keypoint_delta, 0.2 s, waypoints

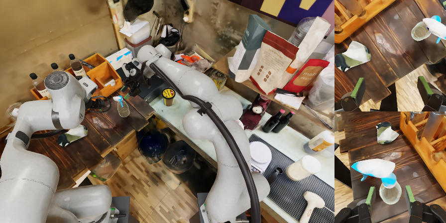R -234 812 679, -69 63 -36, -46 1 89, 50. L -357 728 506, -9 94 33, 98 2 22, 86. Camera 1100, 1 82 57, 100 -1 0

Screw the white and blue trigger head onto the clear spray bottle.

R518509493478488507488488522 L514501527496504496502506474
